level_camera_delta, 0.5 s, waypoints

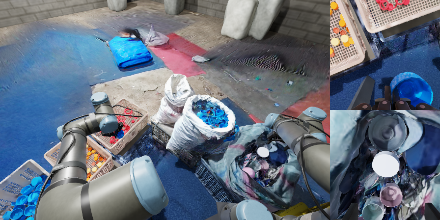R 701 805 432, 0 100 0, 88 0 -48, 87. L -292 763 474, 0 100 0, 81 0 59, 4. Camera 1606, 1 74 67, 100 -1 0

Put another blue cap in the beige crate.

R500500500500500500501 L353515415500488500496
